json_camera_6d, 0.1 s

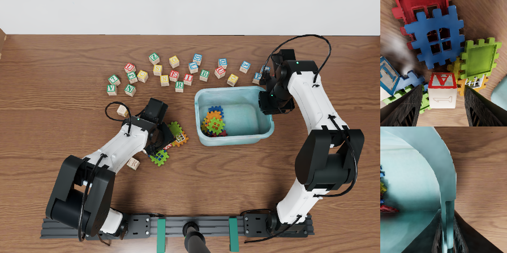R 265 -50 865, -3 36 93, 100 -6 5, 13. L -90 56 896, 21 21 96, 81 -58 -5, 53. Camera 893, 2 -35 -94
{"right": {"position": [0.265, -0.050, 0.865], "rotation": [-0.070, -0.931, 0.357, 0.997, -0.056, 0.051], "gripper": 0.013}, "left": {"position": [-0.090, 0.056, 0.896], "rotation": [-0.544, -0.786, 0.293, 0.813, -0.580, -0.048], "gripper": 0.053}}

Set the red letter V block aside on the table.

{"right": {"position": [0.265, -0.050, 0.865], "rotation": [-0.070, -0.931, 0.358, 0.997, -0.055, 0.051], "gripper": 0.006}, "left": {"position": [-0.089, 0.056, 0.897], "rotation": [-0.544, -0.786, 0.293, 0.813, -0.580, -0.048], "gripper": 0.024}}
